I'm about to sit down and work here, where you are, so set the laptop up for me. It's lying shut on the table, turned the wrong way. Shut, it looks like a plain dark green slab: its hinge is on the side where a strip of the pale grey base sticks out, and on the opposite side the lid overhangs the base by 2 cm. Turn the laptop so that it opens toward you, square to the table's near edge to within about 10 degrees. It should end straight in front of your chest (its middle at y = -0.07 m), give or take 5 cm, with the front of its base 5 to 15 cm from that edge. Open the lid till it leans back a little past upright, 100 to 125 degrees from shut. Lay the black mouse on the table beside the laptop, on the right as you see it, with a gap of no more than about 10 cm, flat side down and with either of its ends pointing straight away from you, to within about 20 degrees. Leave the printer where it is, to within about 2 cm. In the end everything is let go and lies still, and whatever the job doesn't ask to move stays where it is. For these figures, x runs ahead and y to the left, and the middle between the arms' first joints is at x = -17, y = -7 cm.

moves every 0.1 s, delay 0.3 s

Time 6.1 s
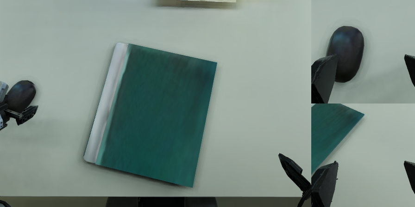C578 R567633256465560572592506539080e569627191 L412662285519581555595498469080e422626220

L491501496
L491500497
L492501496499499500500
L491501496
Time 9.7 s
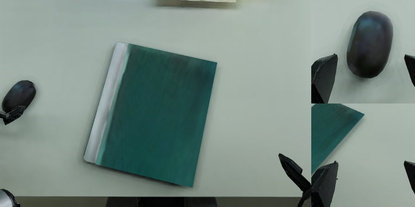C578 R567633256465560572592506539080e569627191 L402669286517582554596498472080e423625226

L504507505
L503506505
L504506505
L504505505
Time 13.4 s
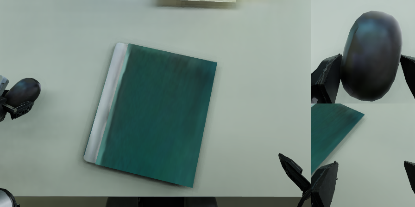C578 R567634256465560572592506539080e569627191 L413664288524583549591498458068e423625225

L517493501503506500500
L513494501502505500500
L513493502502504499500
L514493502502505500500
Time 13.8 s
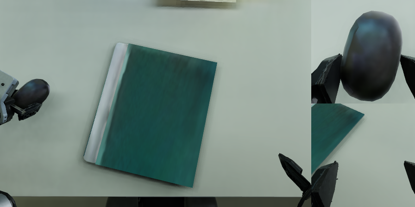C578 R567634256465560572592506539080e569627191 L418663287528583548588498452068e423625224

L516494501502506500500
L517496500502506500500
L517496500502506500500
L517496500502506500500
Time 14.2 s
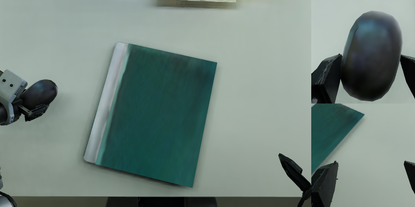C578 R567634256465560572592506539080e569627191 L423662287531583546585499447068e423626223

L517496500501506500500
L513496500501505500500
L513496500501505500500
L515495501502505499500
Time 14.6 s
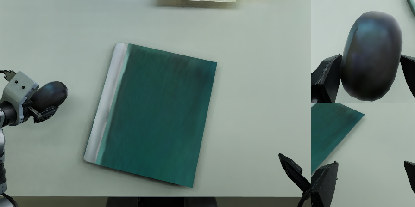C578 R567634256465560572592506539080e569627191 L429663286534583544580498440068e423627223

L517496500501506499500
L517496500501506500500
L517496500502506500500
L517495501502506500500
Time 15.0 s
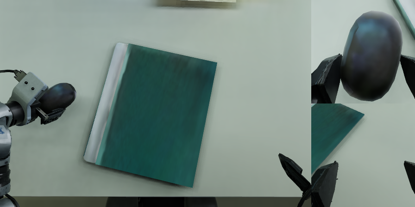C578 R567634256465560572592506539080e569627191 L435663286537583542576498435068e424628223

L517495501502506500500
L513496501502505500500
L514495502502505500500
L515495502502505500500
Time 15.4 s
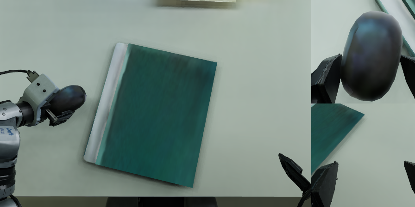C578 R567634256465560572592506539080e569627191 L440663285540583538571498430068e424628223

L517495501502506500500
L517496501502506500500
L517496501502506500500
L516496501502506500500
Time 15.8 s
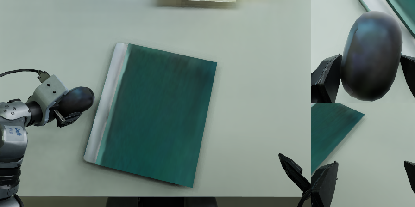C578 R567634256465560572592506539080e569627191 L446663284543583536566498425068e425629224

L516496501502506500500
L513495502502504500500
L514496502502504500500
L515496502502505500500
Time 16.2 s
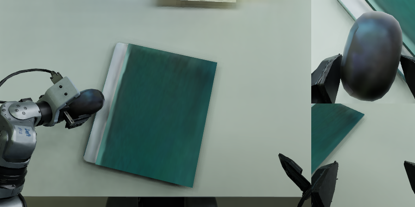C578 R567634256465560572592506539080e569627191 L452663283546583532561497420068e425629225

L516496501502506500500
L516496501502506501500
L516496501502506501500
L516496502502506501500
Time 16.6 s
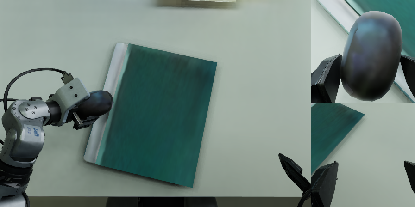C578 R567634256465560572592506539080e569627191 L457663283549582529555497417068e426630227

L516497501502505500500
L513497501502504500500
L512497502502505500500
L513496503502505501500
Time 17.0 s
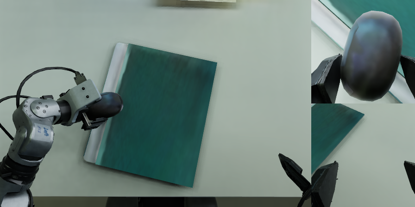C578 R567634256465560572592506539080e569627191 L463663282551582525549497413068e427630229

L516496502502506501500
L516497501502506501500
L516497501502506500500
L516497501502506500500
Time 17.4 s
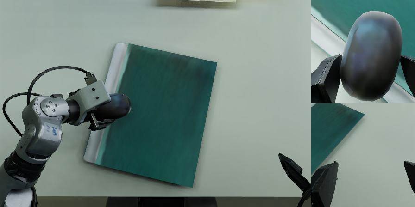C578 R567634256465560572592506539080e569627191 L468663281552582522543497410068e429631231

L517496501502505500500
L514496502502504500500
L513497502502505500500
L514497502502505500500
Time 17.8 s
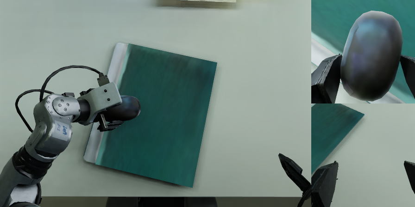C578 R567634256465560572592506539080e569627191 L474663280554582518537497407068e430631234

L516496502502506500500
L517496502502506500500
L516497501502506501500
L516498501502505501500
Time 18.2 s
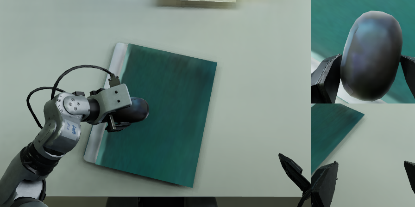C578 R567634256465560572592506539080e569627191 L480663280555582515530497405068e433632237

L516497501502505500500
L513497502502504500500
L513497503502505500500
L514498503502505500500
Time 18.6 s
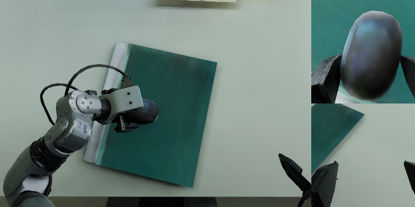C578 R567634256465560572592506539080e569627191 L486663279556582511523497403068e435632240

L517498502502506500500
L517498502502506500500
L515498502503506500500
L514498502503505500500
